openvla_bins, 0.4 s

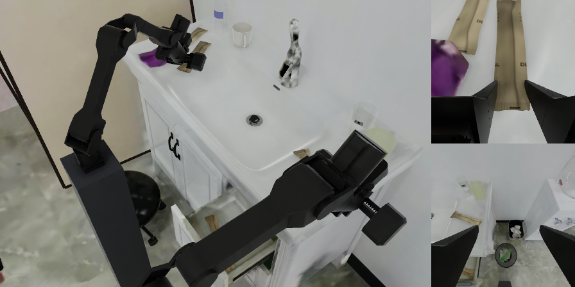R 277 98 731, 62 12 78, 57 61 -55, 86. L -114 -305 1496, 21 15 96, 92 29 -25, 35. Camera 890, 0 -67 -74

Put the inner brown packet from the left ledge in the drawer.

128 128 128 128 128 128 255 124 121 111 128 128 128 84
